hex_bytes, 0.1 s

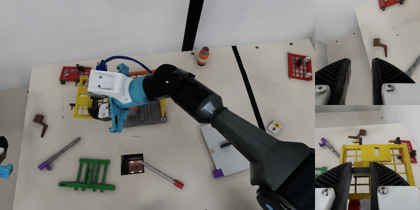R -160 509 237, -78 62 10, 5 -10 99, 24. L -392 502 138, -14 70 70, 93 33 -14, 26. Camera 686, 0 91 42, 100 0 0

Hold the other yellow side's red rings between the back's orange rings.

83184A7587DB8447B2FFF82579581886480C878AC6
